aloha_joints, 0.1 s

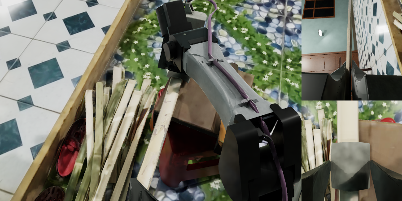R joints 10 132 119 -42 23 29, 559 -133 21, 59 -28 -76, -43 -90 0, 65. L joints -67 88 9 68 -60 83, 245 27 40, 99 -12 -10, -9 6 -99, 6. Camera 106 16 602, 52 -7 -85, -13 -99 0
[-1.174, 1.532, 0.154, 1.191, -1.049, 1.456, 0.06, 0.179, 2.300, 2.076, -0.735, 0.394, 0.499, 0.75]

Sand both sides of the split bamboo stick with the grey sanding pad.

[-1.174, 1.532, 0.155, 1.191, -1.050, 1.455, 0.00, 0.238, 2.171, 1.879, -0.705, 0.421, 0.550, 0.59]
